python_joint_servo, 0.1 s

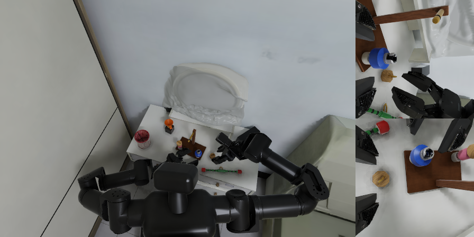R joints 135 -92 -144 -139 -83 62 10, 352 -229 45, 29 41 -86, 82 -57 1, 50. L joints -44 52 -78 -135 53 14 20, 350 -99 50, 49 -84 -25, -86 -50 0, 61. Camera -157 -5 1175, 57 0 -82, -3 -100 -2
right.servo_j([2.361, -1.601, -2.505, -2.426, -1.441, 1.079, 0.176])
right.gripper.move(0.050)
left.servo_j([-0.771, 0.900, -1.366, -2.352, 0.924, 0.245, 0.342])
left.gripper.move(0.061)

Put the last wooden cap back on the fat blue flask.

right.servo_j([2.374, -1.655, -2.487, -2.405, -1.414, 1.096, 0.159])
left.servo_j([-0.771, 0.840, -1.368, -2.302, 0.910, 0.246, 0.352])
